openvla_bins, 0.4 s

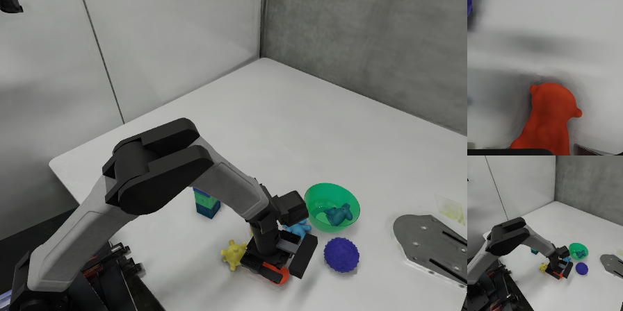R 68 265 730, 23 76 61, -54 62 -57, 70. Camera 718, 0 -73 -69

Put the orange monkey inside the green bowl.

131 127 129 130 130 126 242
